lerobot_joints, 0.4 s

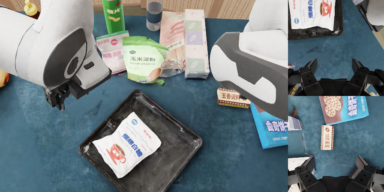R joints -2 -18 2 -154 -6 135 52, 394 -262 202, -1 -9 -100, -100 4 0, 85. L joints -7 -27 -9 -155 3 117 71, 311 183 224, -17 17 -97, -72 66 24, 70. Camera 41 -11 853, 41 2 -91, 5 -100 0
{"right_j1.pos": -1.9, "right_j2.pos": -18.3, "right_j3.pos": 2.3, "right_j4.pos": -153.5, "right_j5.pos": -6.4, "right_j6.pos": 134.6, "right_j7.pos": 52.2, "right_grip.pos": 100, "left_j1.pos": -7.0, "left_j2.pos": -27.2, "left_j3.pos": -9.3, "left_j4.pos": -155.2, "left_j5.pos": 2.9, "left_j6.pos": 116.5, "left_j7.pos": 71.1, "left_grip.pos": 83}

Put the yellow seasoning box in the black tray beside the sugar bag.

{"right_j1.pos": -4.5, "right_j2.pos": -4.3, "right_j3.pos": 3.9, "right_j4.pos": -149.8, "right_j5.pos": -14.9, "right_j6.pos": 143.4, "right_j7.pos": 61.1, "right_grip.pos": 100, "left_j1.pos": -3.3, "left_j2.pos": -38.2, "left_j3.pos": -1.4, "left_j4.pos": -160.5, "left_j5.pos": 3.6, "left_j6.pos": 117.2, "left_j7.pos": 81.4, "left_grip.pos": 82}
